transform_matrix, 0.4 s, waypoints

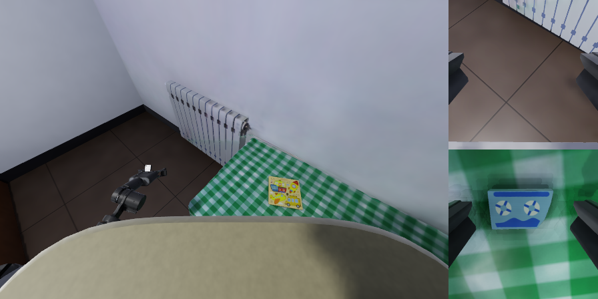R 91 -812 21, 1 -2 -100, -82 -57 0, 70. L 605 414 76, 75 2 -66, 0 -100 -3, 78. Base. Camera 116 4 842, 64 1 -77, 0 -100 -2
right matrix: 0.574 -0.819 0.010 0.091 -0.818 -0.574 -0.018 -0.812 0.020 0.002 -1.000 0.021; gripper: 0.070
left matrix: 0.662 -0.004 0.749 0.605 -0.024 -1.000 0.016 0.414 0.749 -0.028 -0.662 0.076; gripper: 0.078
base: 0.000 0.000 0.000

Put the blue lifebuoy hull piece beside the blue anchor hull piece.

right matrix: 0.573 -0.819 0.012 0.095 -0.819 -0.573 -0.017 -0.815 0.021 0.000 -1.000 0.013; gripper: 0.072
left matrix: 0.663 -0.005 0.749 0.605 -0.024 -1.000 0.015 0.414 0.748 -0.029 -0.663 0.076
base: 0.000 0.000 0.001
